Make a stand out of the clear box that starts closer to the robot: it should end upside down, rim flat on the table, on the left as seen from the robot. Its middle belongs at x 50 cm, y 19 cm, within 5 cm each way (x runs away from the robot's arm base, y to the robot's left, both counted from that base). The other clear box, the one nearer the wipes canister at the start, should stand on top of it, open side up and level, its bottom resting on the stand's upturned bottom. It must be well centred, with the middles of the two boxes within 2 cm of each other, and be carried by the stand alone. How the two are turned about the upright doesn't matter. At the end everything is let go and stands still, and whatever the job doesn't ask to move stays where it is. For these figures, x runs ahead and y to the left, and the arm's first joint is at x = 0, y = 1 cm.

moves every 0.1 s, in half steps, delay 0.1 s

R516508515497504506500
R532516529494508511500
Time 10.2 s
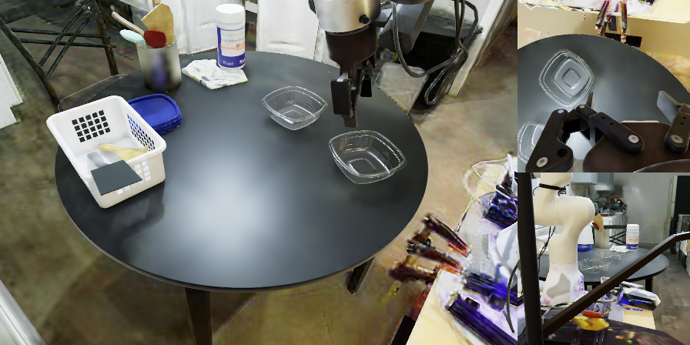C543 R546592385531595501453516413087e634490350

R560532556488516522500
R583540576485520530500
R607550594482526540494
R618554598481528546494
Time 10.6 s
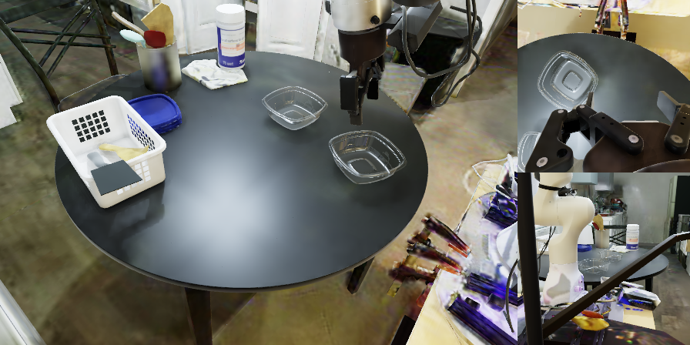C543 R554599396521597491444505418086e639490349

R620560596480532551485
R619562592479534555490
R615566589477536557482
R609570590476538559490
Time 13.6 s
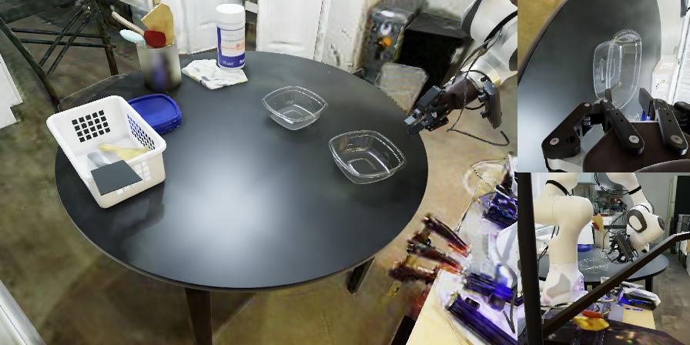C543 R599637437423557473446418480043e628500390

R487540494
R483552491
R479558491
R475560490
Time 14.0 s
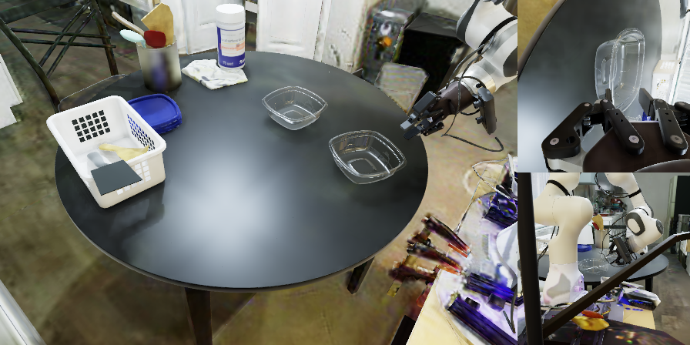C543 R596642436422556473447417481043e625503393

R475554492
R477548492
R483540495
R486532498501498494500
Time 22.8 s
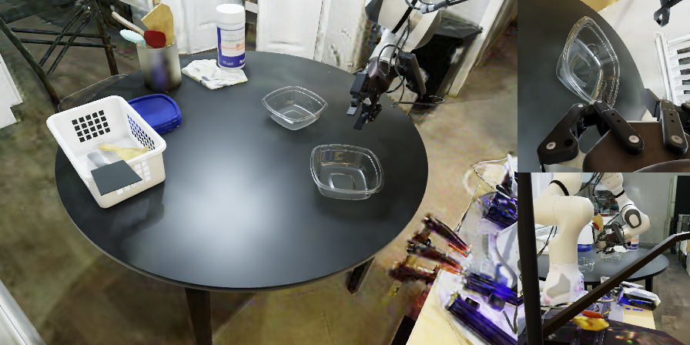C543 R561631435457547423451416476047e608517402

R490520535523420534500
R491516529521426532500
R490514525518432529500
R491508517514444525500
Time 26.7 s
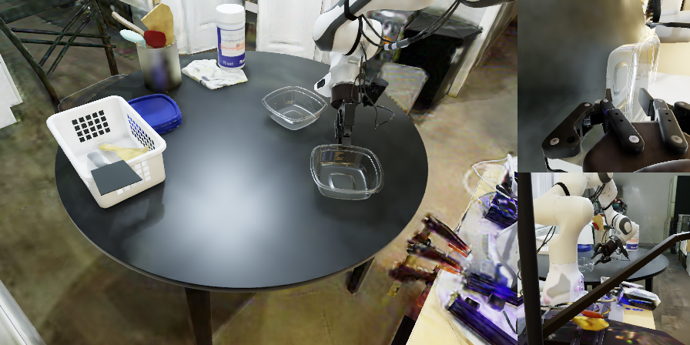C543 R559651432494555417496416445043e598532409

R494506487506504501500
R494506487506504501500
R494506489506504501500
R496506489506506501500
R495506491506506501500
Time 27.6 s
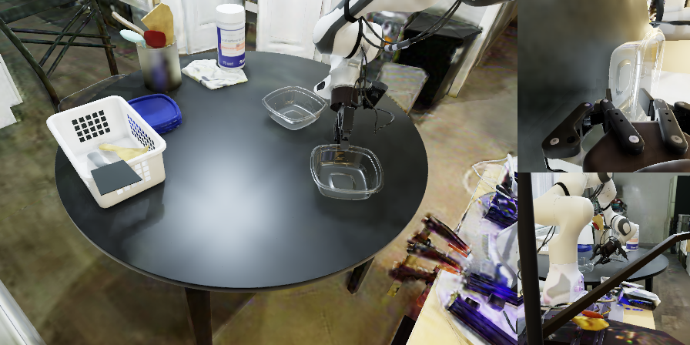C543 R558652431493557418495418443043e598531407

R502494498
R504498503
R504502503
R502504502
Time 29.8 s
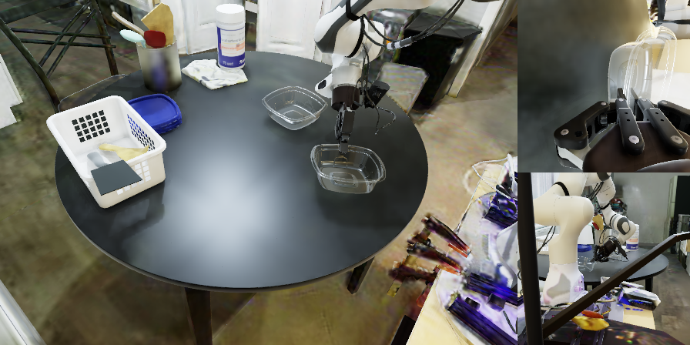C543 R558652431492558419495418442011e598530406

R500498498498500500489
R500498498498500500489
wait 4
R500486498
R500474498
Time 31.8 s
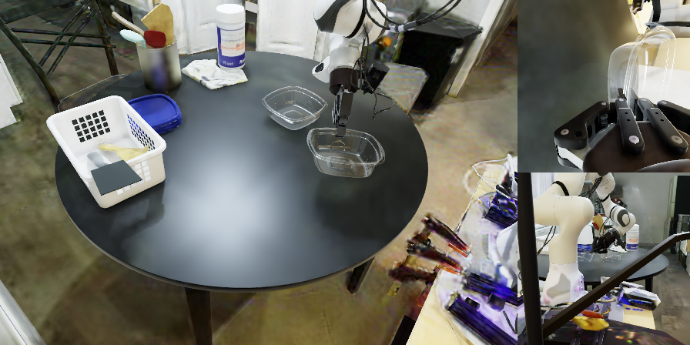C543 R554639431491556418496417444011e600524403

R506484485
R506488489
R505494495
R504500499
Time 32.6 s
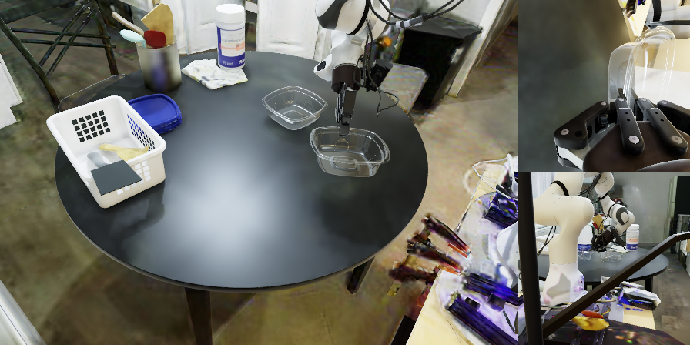C543 R555636428492557418495418444011e601521402

R497506506
R497504504
R498504502
R500504502
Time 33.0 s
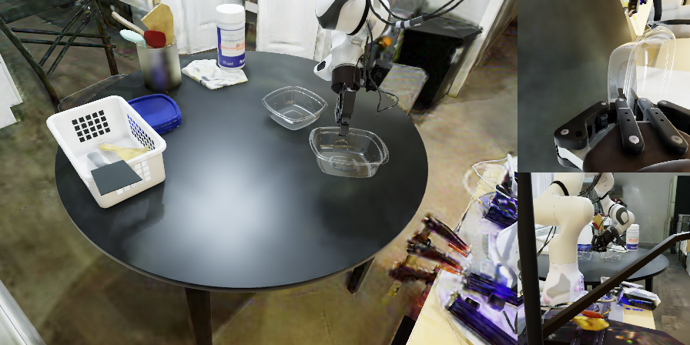C543 R555637429492557418495418443011e601521402

hold
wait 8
R489484494500508490490
R480470485497516479490
R464452470490532460490
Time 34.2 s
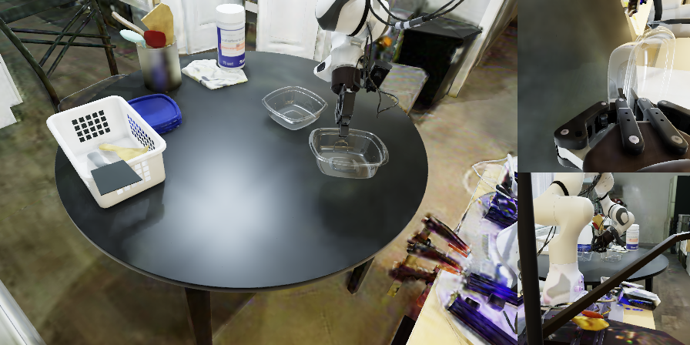C543 R554637428492557418490418444011e601521401

R450436458486544447490
R442426444478556436490
R441424438473562429490
R445430439467566424490
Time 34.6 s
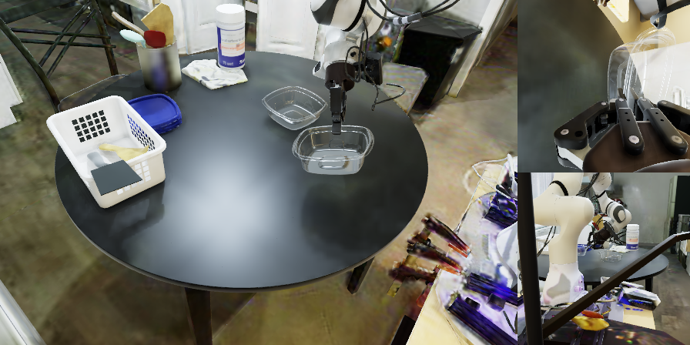C543 R546630423489554417454423456011e600519399

R453438438466566422490
R457444441462566421490
R459448441458564420490
R460452443456562420490
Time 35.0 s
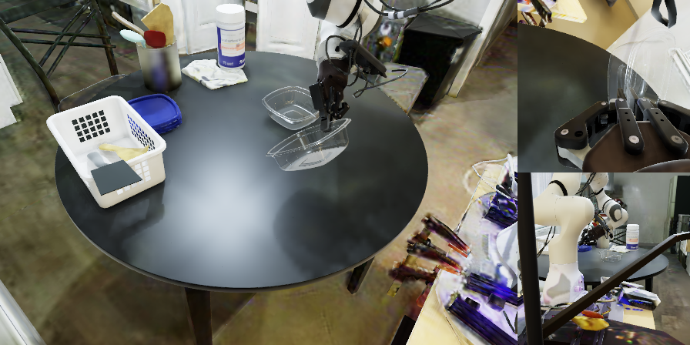C543 R538624416482546413417445488011e599518397

R462454445454562420490
R464456448452558418490
R464458448450556419490
R465460450446554419490
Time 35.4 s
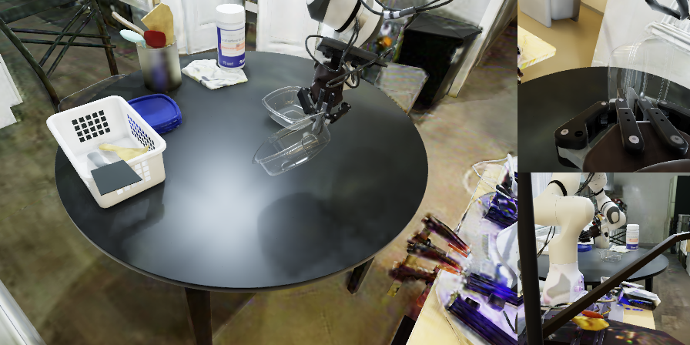C543 R532621410473536411404484523011e598518396

R465462450444552418490
R467466452442550418490
R469468455440548418490
R470472459438544419490
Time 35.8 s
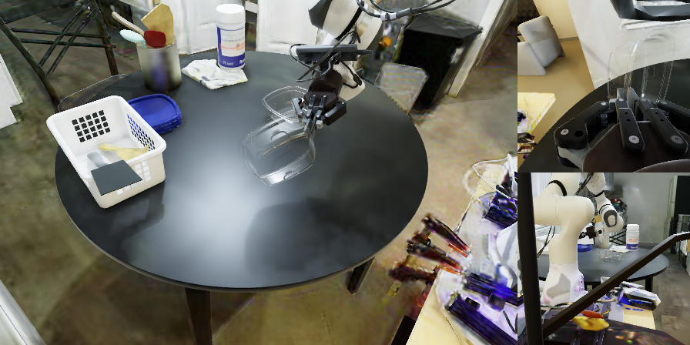C543 R526619405463526411416532544011e597518395

R472476459436542419490
R471482463436540419490
R471486465434538419490
R473496465434534419490
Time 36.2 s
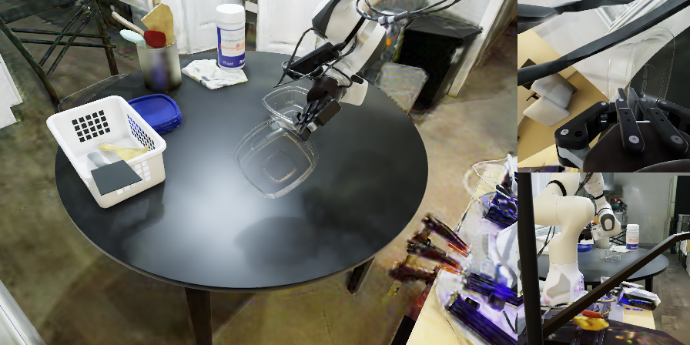C543 R522618400454517413448574542011e596518394

R473504467432532418490
R474514472438526421490
R477520476445522426490
R480530483458516445490
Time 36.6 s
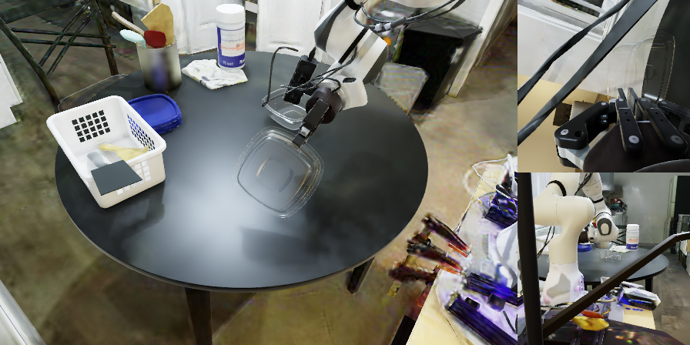C543 R519621396449511415488597520011e595520394

R482538487472512461490
R483540491483508477490
R485538496490506486490
R484528499495506493490
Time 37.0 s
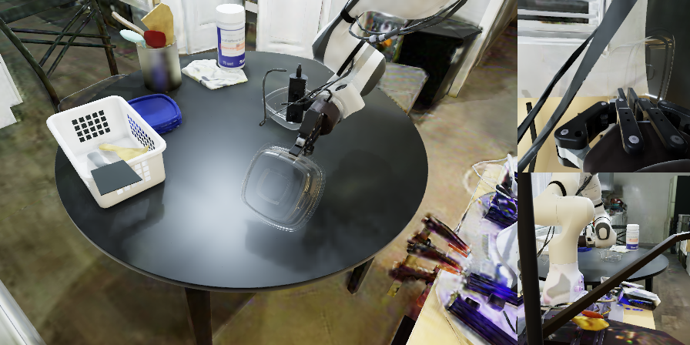C543 R519627394448510415503600509011e593523395

R483518503497504495490
R486508510498504498514
R489504517498504498509
R496504524498504498524
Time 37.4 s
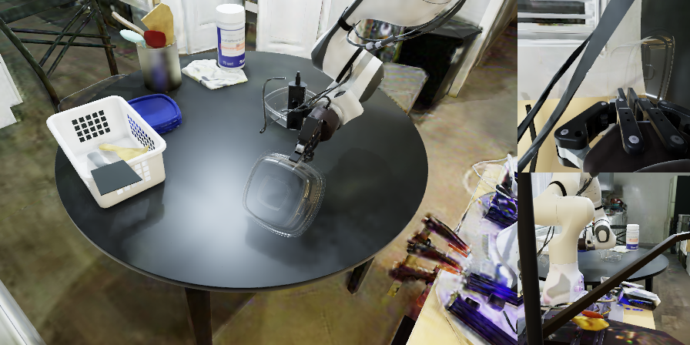C543 R519629394448510415504600509019e592525396

R501506531498504498516
R507510533503504494531
R509514532507502491523
R508520524516500486535
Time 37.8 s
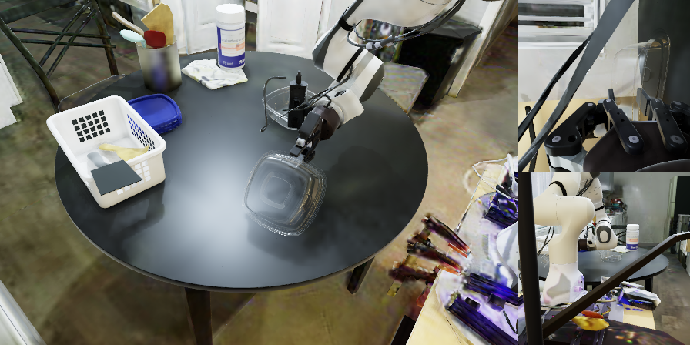C543 R519631397446511417505599510047e592526397

R505524517523500481525
R501528506528500478532
R500528498532498477522
R503534494532500477514
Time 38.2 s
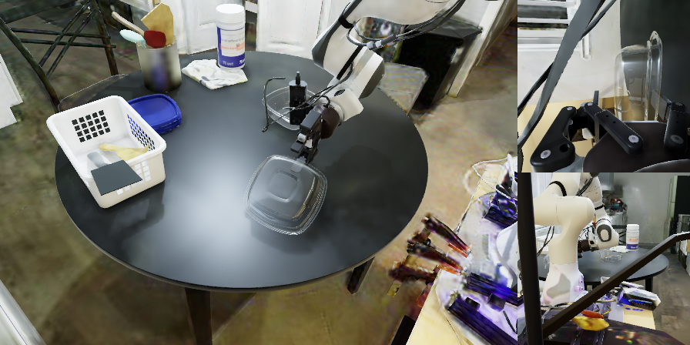C543 R519638400448525419513597522083e591524395

R511540494530500476500
R515544496528502478500
R519546497525502480500
R518540499521502481500
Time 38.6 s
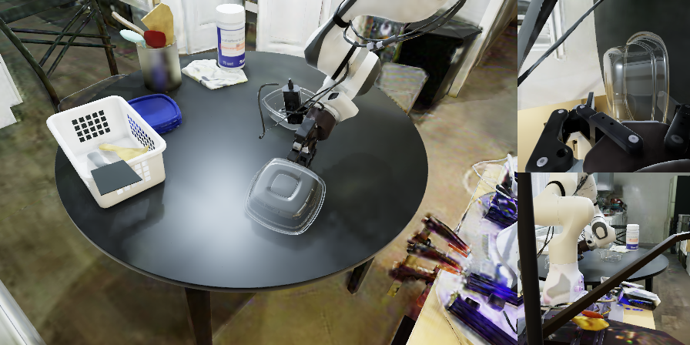C543 R519646401451542424522591536087e589522390

R517532497519502485500
R516518499512502490500
R516508502507502493500
R520500511503502494500
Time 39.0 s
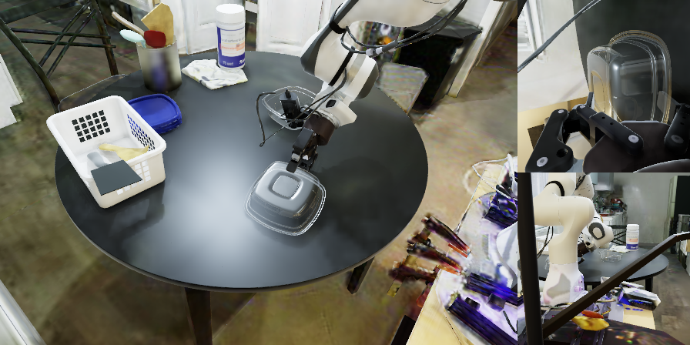C543 R520652401453550427526587542087e588522388

R525496518
R530494527
R531494531
R531488535
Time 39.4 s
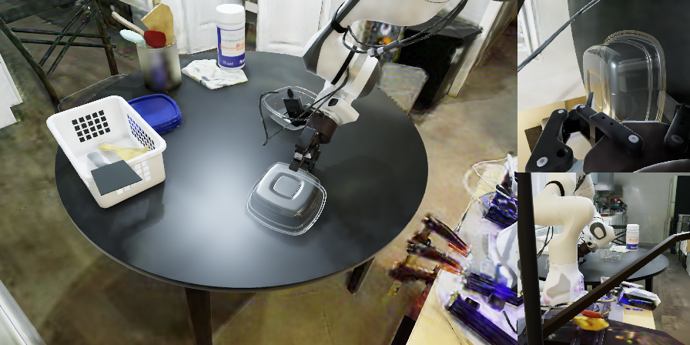C543 R523652404454552428528585544087e589522389

R531480535
R526474530
R521466524
R514466516
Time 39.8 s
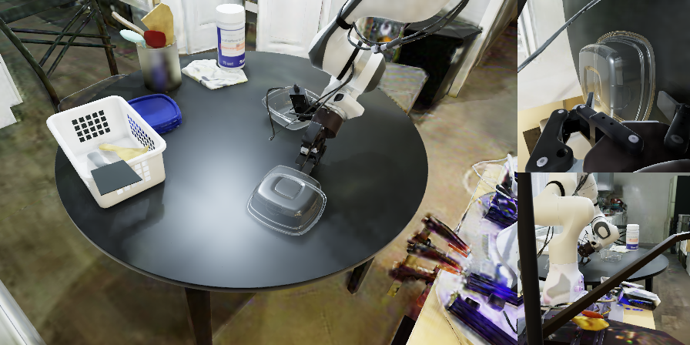C543 R527652409454553429529585544087e590522390

R509466509
R506468503
R504472499
R504474499
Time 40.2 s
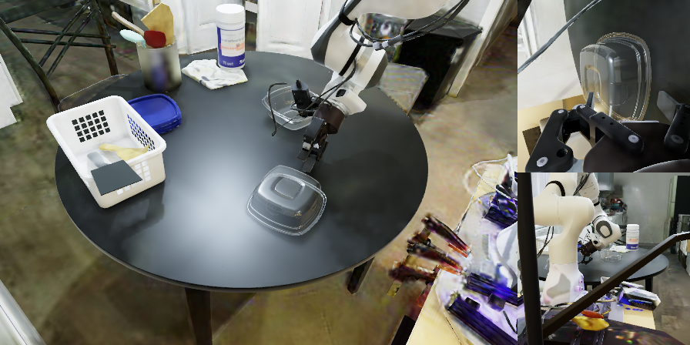C543 R528650411454553429528585545087e591522391

R505476497
R505476497
R504480499
R502486498
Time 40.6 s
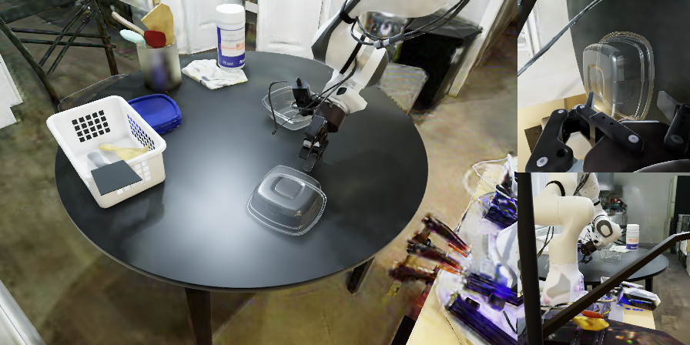C543 R528648411454552428528586543087e591521391

R502492498
R503498496
R503502496
R503504496
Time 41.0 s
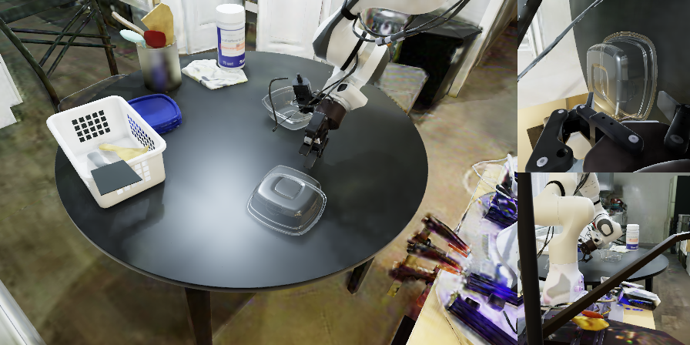C543 R528647411454551428528586543087e592520391

R503504496
R503502496
hold
hold
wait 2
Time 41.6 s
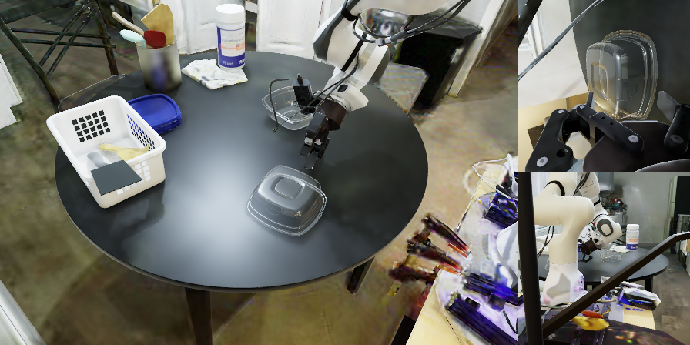C543 R528647411454551427528586543087e592520391

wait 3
R506488523504502499500
R513478545507504497500
R525464587514508490494
R532456620519512483494
R534456655524516479483
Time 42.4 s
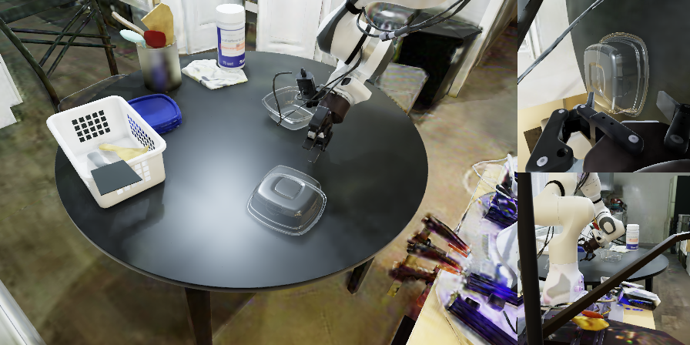C543 R532644419454556431533583546081e594518391

R531460675528516478488
R531472687526516478479
R528484693526516476489
R528500695524516475480
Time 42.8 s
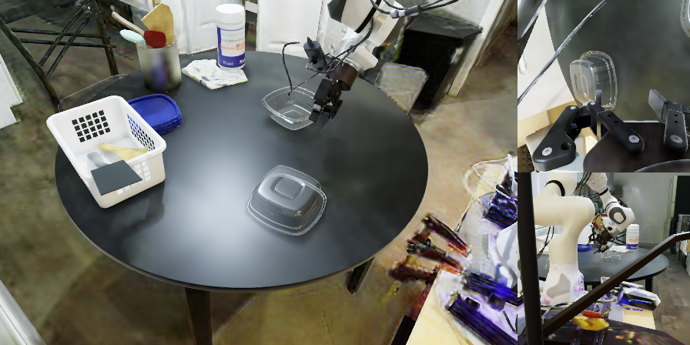C543 R539636445455569444545572553058e598517393

R525514698524514475489
R525528702524514475486
R522538704524514473495
R520544692524512475500
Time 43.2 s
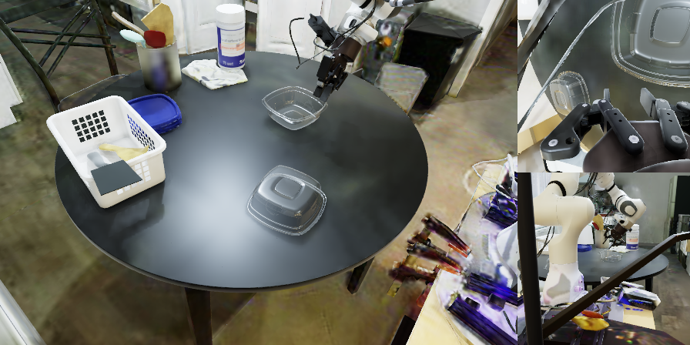C543 R545633472459580457557559557043e598521399

R517548677522512475500
R511550648517508480500
R507550625512506486500
R501546593507502491500
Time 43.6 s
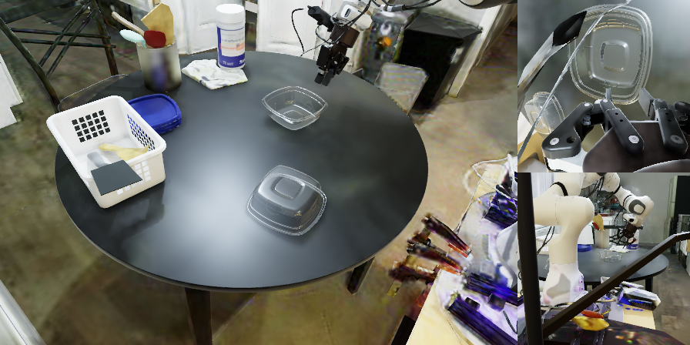C543 R549636493464588468565548558043e598531407

R499540571503500494500
R495534546
R492526527
R492522515
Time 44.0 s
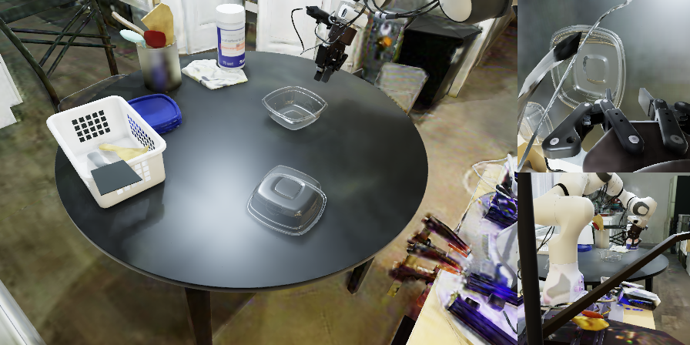C543 R550639501466589471567545559043e598537411

R491518509
R493516507
R493514507
R493508509
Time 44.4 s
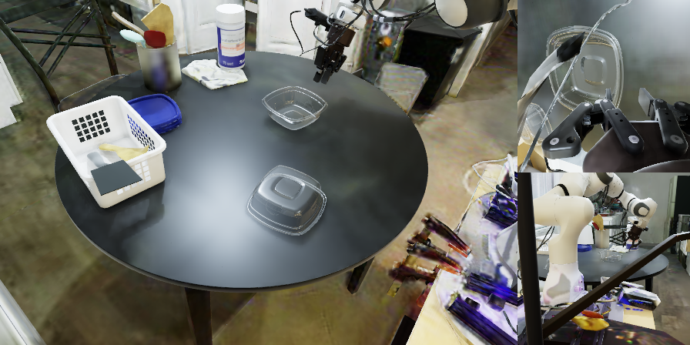C543 R550641501467589469567545559043e598539412

R493500507
R493496503
R496494501
R498496498
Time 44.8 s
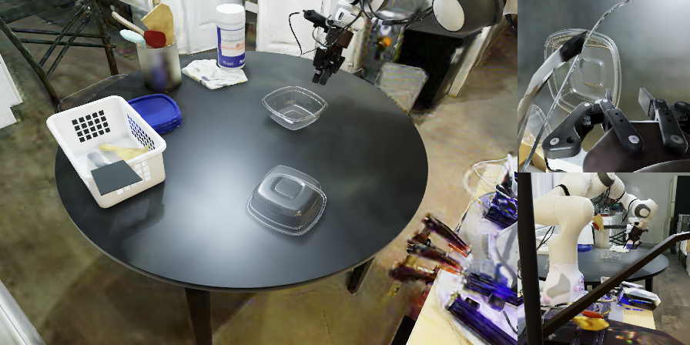C543 R549641503466589469567546559043e598541414

hold
R501500496
R501500496
R501500496
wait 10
R500496498
R495510493
R491522491
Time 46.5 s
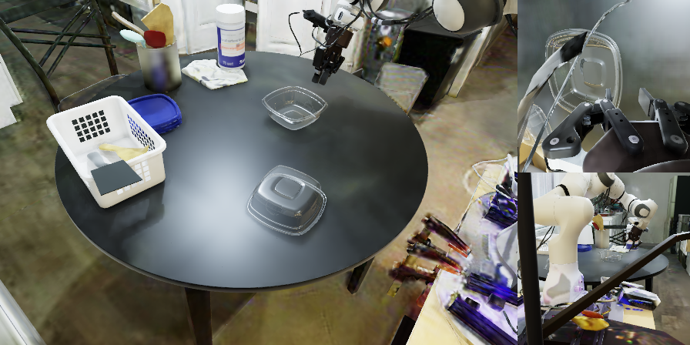C543 R549642502466589469567546559043e598541414

R486542486502502500500
R480556485
R480560489504504501500
R479558493
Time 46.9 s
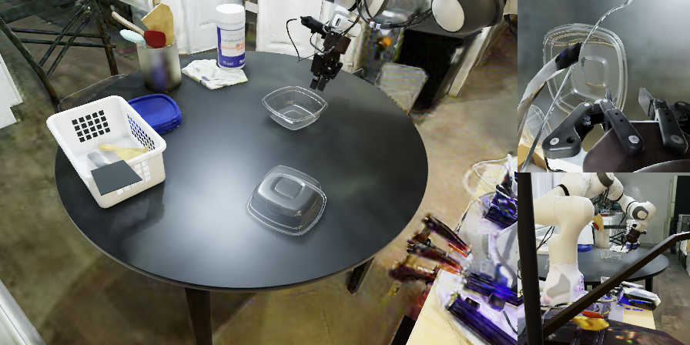C543 R547647498467589468567546558043e597542413

R482550499504504501500
R485544506504504503500
R486536510506504503500
R488530512506504503500
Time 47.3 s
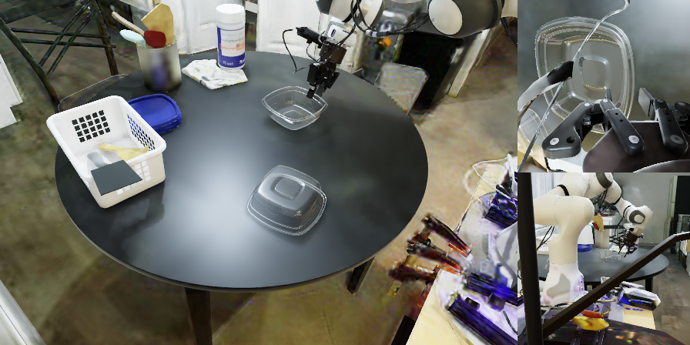C543 R545652495468589467568546558043e595543412

R490524515506504503500
R490520515503504505500
R491518517503504505460
R491516517503502505460
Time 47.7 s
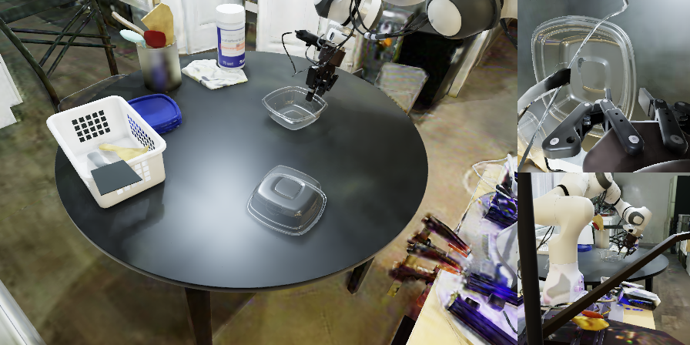C543 R544654495468589468568546557041e595543412

R493516517506502503460
R493514517506502503469
R494514515504502503479
R496510512504500503488
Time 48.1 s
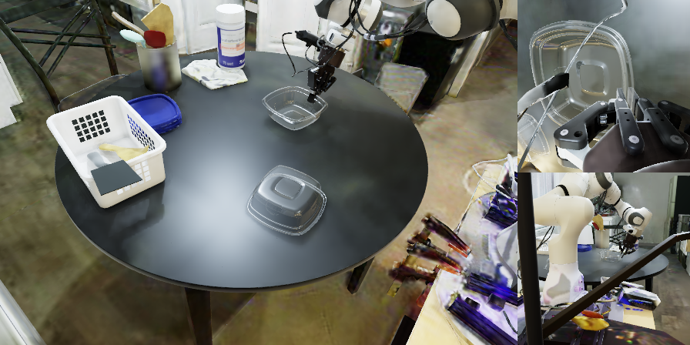C543 R544654496466589469568546557012e595543412

R498510512504498501488
R500510510502498500488
R500510510
R500510510
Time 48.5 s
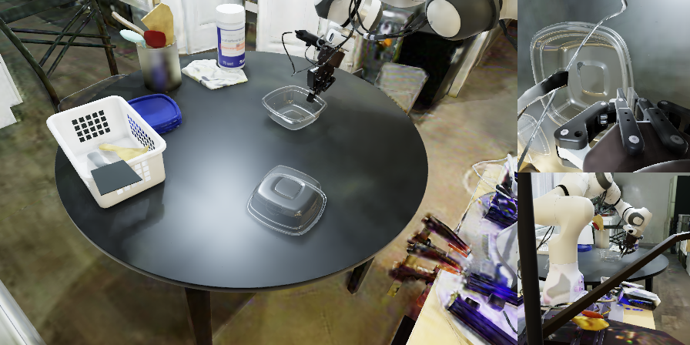C543 R543654496465589469568546557011e595543412

R500510510
R500510510
R503498509
R503484509
R501454504
R500424498
R500410490
R501404478
R507418467
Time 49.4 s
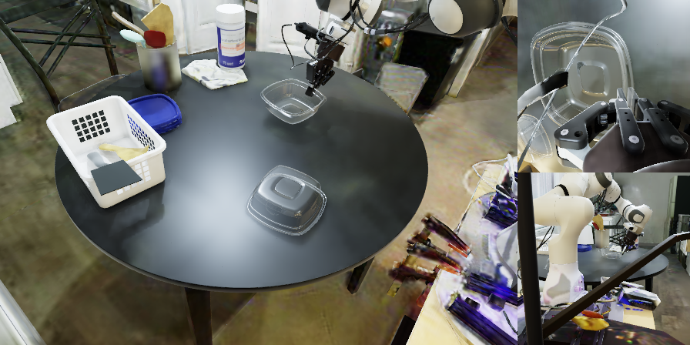C543 R541647499464589472567546559011e595541411

R514436460495500495490
R518454460493500495490
R520464463493500493490
R519472467493500493490
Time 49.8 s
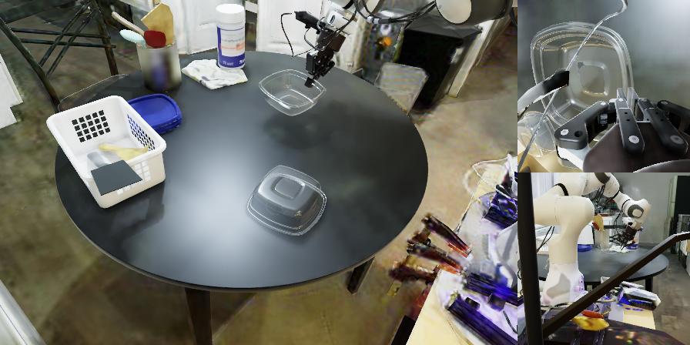C543 R541641497463589473566546559011e595536409

R519476471493500493490
R519476473493500493490
R518476475493502495490
R514476478495502495490
